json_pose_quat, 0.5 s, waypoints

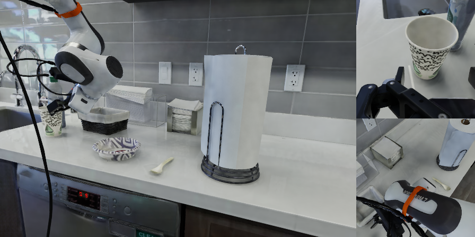R 465 338 107, -1 86 -52, 100 1 0, 88. Camera 2 -456 290, 83 50 -23, 52 -85 3
{"arm": {"position": [0.465, 0.338, 0.107], "rotation": [0.350, -0.614, -0.617, -0.346], "gripper": 0.088}}

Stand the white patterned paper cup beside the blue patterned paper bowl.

{"arm": {"position": [0.464, 0.414, 0.070], "rotation": [0.344, -0.617, -0.621, -0.341]}}
